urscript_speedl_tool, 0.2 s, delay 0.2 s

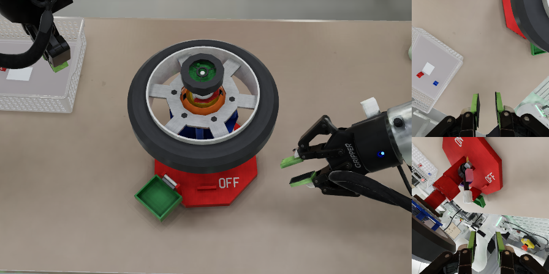R 135 706 314, -82 58 -5, 46 59 -67, 28. L -235 576 446, 0 100 1, 61 0 -80, 23. Camera 861, -1 88 47, 100 1 0

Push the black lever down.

speedl(in_tool([0.086, -0.044, 0.108, 0.49, -0.43, 0.03]), a=5) # right
rq_move(165) # right
speedl(in_tool([0.000, 0.000, 0.000, 0.00, 0.00, 0.00]), a=5) # left
rq_move(184) # left
